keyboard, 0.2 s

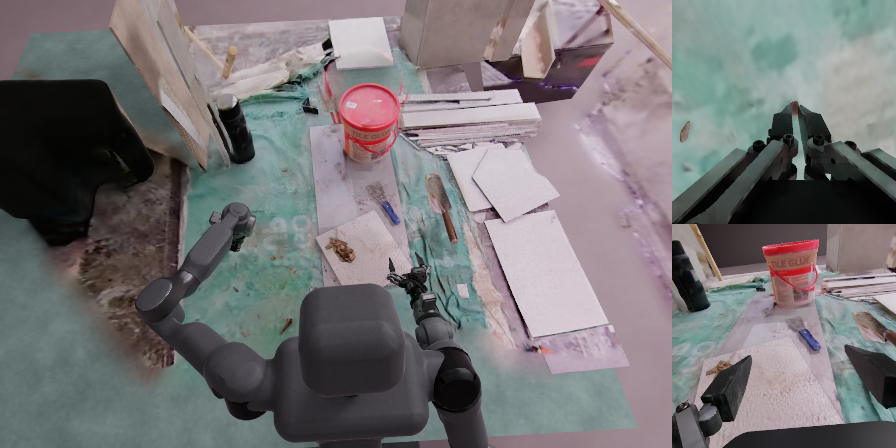R 204 1245 533, -19 28 94, 98 0 20, 88. L -396 1389 625, -24 97 6, 27 0 96, 8. Camera 1442, -1 88 47, 100 2 0

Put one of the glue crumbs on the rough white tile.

L> d27 r4 s5 e2 x8
